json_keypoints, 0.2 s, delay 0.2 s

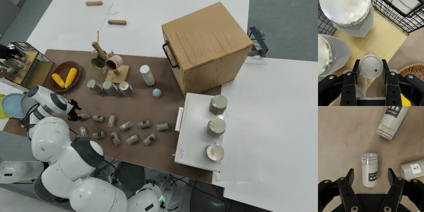R 406 177 73, -1 0 -100, -90 -43 1, 68. L 718 737 229, 26 22 -94, 60 -80 -2, 40. Camera 246 -572 936, 31 23 -92, 20 -96 -17
{"right": {"points": [408.0, 177.5, 193.3, 445.9, 196.1, 72.8, 366.6, 158.8, 73.9]}, "left": {"points": [686.7, 710.6, 341.9, 736.5, 713.1, 228.7, 700.4, 760.9, 229.8]}}

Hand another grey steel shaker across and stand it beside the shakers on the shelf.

{"right": {"points": [411.5, 185.5, 189.0, 450.9, 204.1, 68.9, 371.5, 166.3, 69.2]}, "left": {"points": [684.6, 710.0, 342.6, 724.3, 726.9, 230.1, 712.3, 743.2, 230.2]}}
